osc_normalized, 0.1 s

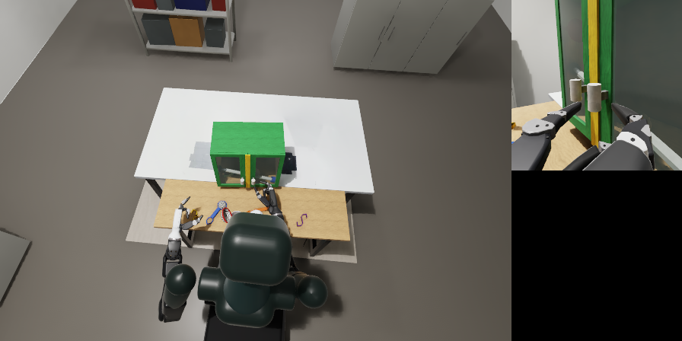R 476 -3 145, 53 83 16, 84 -54 -1, 35, tips 21 65 204, 17 121 202, 3 69 135, -20 76 137, -43 84 138. L 320 265 171, 55 -79 27, 71 61 34, 88, tips 2 61 186, 7 169 176, 20 97 133, 42 104 129, 65 111 125. Camera -82 -16 1277, 49 2 -87, 9 -100 2

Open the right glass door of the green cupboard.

[0.022, 0.031, -0.002, -0.003, 0.007, 0.005, 0.42, -0.001, 0.011, -0.001, -0.001, -0.012, -0.001, 0.000, 0.000, 0.000, 0.000, 0.000, 0.000, 0.000, 0.000, 0.000, 0.000, 0.000, 0.000, 0.000, 0.000, 0.000, -1.00, 0.000, 0.000, 0.000, 0.000, 0.000, 0.000, 0.000, 0.000, 0.000, 0.000, 0.000, 0.000, 0.000, 0.000, 0.000]
